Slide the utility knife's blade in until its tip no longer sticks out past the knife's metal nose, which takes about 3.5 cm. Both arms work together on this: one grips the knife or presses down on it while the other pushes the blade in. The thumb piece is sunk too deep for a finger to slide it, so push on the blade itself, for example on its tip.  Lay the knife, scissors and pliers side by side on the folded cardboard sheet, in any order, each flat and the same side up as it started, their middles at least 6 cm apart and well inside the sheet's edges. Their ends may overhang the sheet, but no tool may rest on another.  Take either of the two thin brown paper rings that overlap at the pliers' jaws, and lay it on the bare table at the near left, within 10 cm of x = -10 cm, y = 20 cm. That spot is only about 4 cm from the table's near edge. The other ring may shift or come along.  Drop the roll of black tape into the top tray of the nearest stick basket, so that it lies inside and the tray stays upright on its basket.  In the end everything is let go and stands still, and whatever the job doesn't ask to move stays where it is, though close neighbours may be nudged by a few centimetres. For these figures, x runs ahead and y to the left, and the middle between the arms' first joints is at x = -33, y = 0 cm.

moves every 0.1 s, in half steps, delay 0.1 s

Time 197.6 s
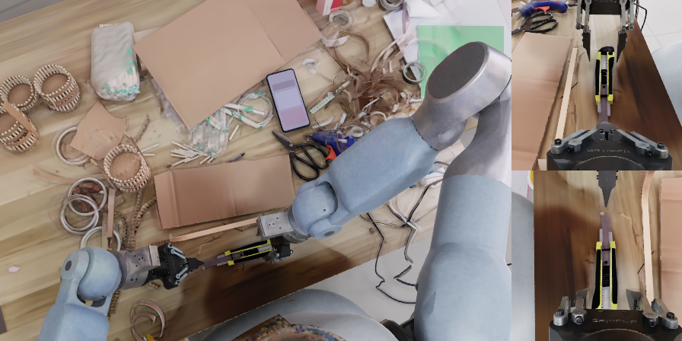C574 R501825300466594493477499597052e582689335 L470824291560579515524500403000e410747192

hold
hold
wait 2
R495510497 L502506501
R493520497 L502512501
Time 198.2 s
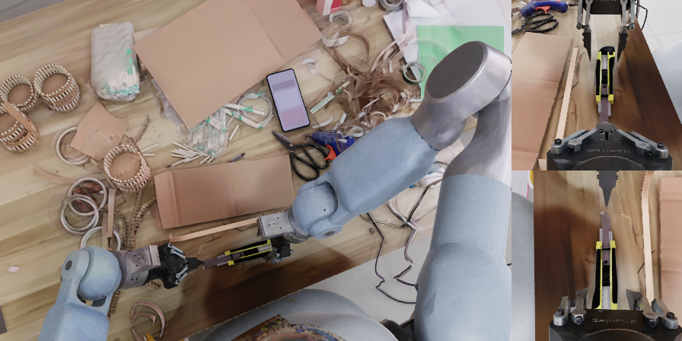C574 R500825300466594493477499597052e581689335 L470824291560579515524500403000e410747192

R493524497 L504514500
R496514500 L503510499
R496512500 L503506499
R496512500500498500500 L501508498
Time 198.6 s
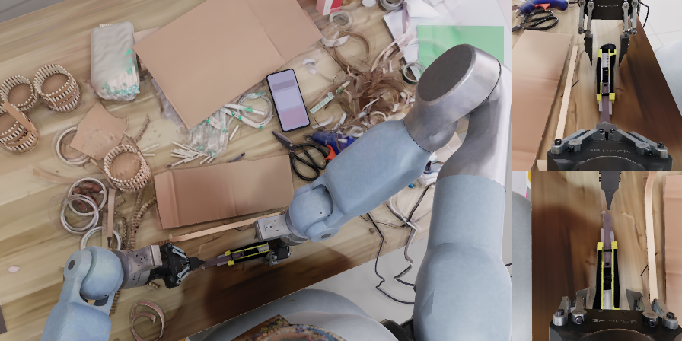C574 R499829299466594493477499597052e579691335 L470826291560579515524500403000e411748193

R496514498 L504508497
R496512500 L504508497
R496512498 L504508497
R496512500 L504508497
